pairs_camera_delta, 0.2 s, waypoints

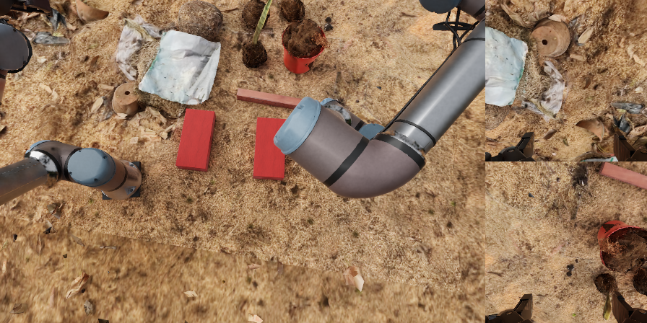R 442 -471 738, -4 -19 98, -100 8 -2, 88. L -552 -391 702, -2 -24 97, -100 6 0, 88. Camera 978, -1 -27 -96

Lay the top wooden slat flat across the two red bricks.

R: position x=-5 y=+3 z=+3 rotation rx=-0.4 ry=+0.0 rz=-1.4 grip=-30
